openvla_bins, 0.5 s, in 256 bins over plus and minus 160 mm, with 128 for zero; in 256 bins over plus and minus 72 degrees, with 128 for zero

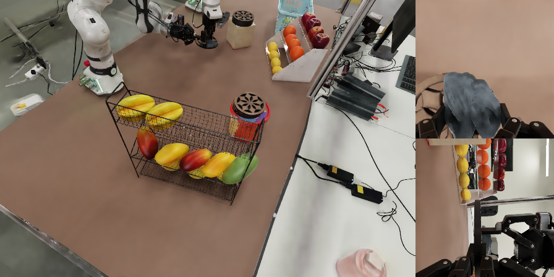R -57 -587 1312, 91 37 -18, 7 -57 -82, 11. L -2 -543 1276, -7 58 81, -40 73 -56, 75. Camera 871, 6 -58 -81

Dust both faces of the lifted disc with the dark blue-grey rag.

128 128 128 128 128 128 0 149 88 157 128 128 128 103
